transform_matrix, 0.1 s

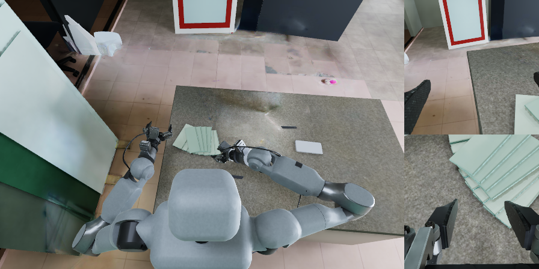R 418 -68 110, 43 53 -73, 79 -61 2, 54. L 545 214 187, 96 -14 -25, -14 -99 -1, 100. Camera -100 9 1149, 52 -1 -86, 2 -100 2
right matrix: 0.437 0.789 0.431 0.418 0.589 -0.614 0.526 -0.068 0.680 0.024 -0.733 0.110; gripper: 0.054
left matrix: 0.246 -0.142 0.959 0.545 -0.043 -0.990 -0.136 0.214 0.968 -0.008 -0.250 0.187; gripper: 0.100

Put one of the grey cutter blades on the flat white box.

right matrix: 0.325 0.898 0.297 0.386 0.685 -0.440 0.581 -0.119 0.652 0.015 -0.758 0.103; gripper: 0.040
